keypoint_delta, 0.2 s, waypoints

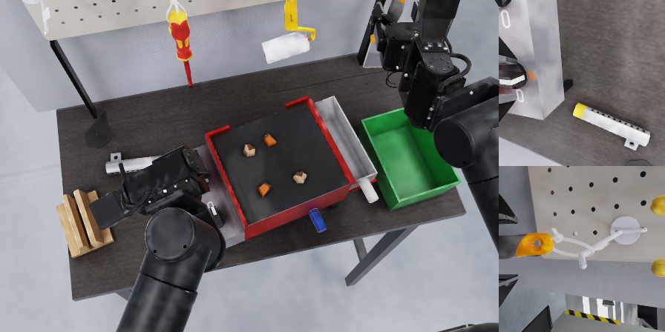R 239 663 549, -1 34 94, 100 -1 1, 55. L -93 814 328, 11 91 41, -45 -32 83, 31. Camera 953, 0 92 39, 100 0 0

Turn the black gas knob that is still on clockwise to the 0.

R499500506503500500494500500 L502503502507505488493495514
